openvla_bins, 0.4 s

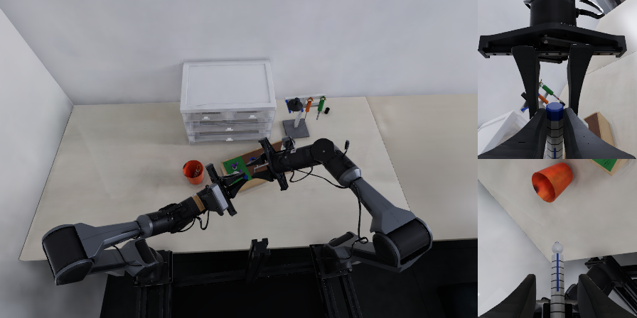R 44 30 812, -79 22 57, 42 87 25, 32. L 8 56 787, 83 -47 29, 41 88 25, 13. Camera 990, 1 -50 -87

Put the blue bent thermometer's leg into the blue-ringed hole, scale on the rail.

113 133 137 128 130 128 84 128 129 128 128 128 129 17
